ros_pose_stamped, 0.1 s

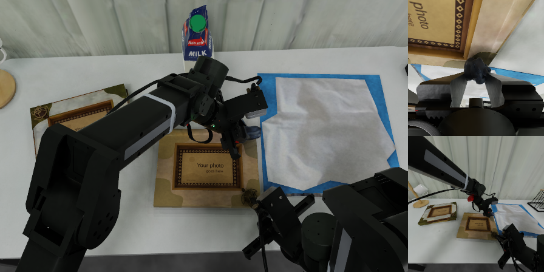R 327 -92 38, 69 55 -47, -63 78 -1, 0. L 483 -75 43, 8 -61 -79, 97 22 -7, 26. Camera 152 -5 702, 44 3 -90, 3 -100 -2
right_pose: {position: {x: 0.3268, y: -0.0915, z: 0.0380}, orientation: {x: -0.286, y: 0.808, z: 0.169, w: 0.487}}
right_gripper: {position: 0.0000}
left_pose: {position: {x: 0.4834, y: -0.0751, z: 0.0433}, orientation: {x: 0.581, y: 0.745, z: -0.230, w: 0.234}}
left_gripper: {position: 0.0259}

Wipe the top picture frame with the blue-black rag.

right_pose: {position: {x: 0.3238, y: -0.0924, z: 0.0388}, orientation: {x: -0.287, y: 0.815, z: 0.168, w: 0.475}}
left_pose: {position: {x: 0.4776, y: -0.0858, z: 0.0443}, orientation: {x: 0.584, y: 0.744, z: -0.232, w: 0.226}}
left_gripper: {position: 0.0000}
